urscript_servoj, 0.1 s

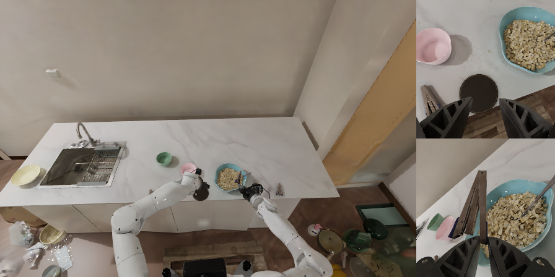R joints -64 -32 50 -90 104 10 -6, 584 -243 136, 85 38 -38, 5 -75 -65, 7. L joints -6 -65 10 -80 -131 39 45, 577 4 191, 48 -20 -85, -39 -92 0, 30. Camera -65 -10 1250, 69 -4 -72, -8 -100 -2
servoj([-1.1149, -0.5634, 0.8799, -1.5713, 1.8194, 0.1748, -0.1077]) # right
rq_move(230) # right
servoj([-0.0985, -1.1424, 0.1673, -1.4037, -2.2826, 0.6814, 0.7817]) # left
rq_move(154) # left

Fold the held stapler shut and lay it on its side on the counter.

servoj([-1.1271, -0.5117, 0.9083, -1.5629, 1.8217, 0.2234, -0.1328]) # right
rq_move(255) # right
servoj([-0.0994, -1.1428, 0.1698, -1.4032, -2.2828, 0.6809, 0.7810]) # left
rq_move(153) # left
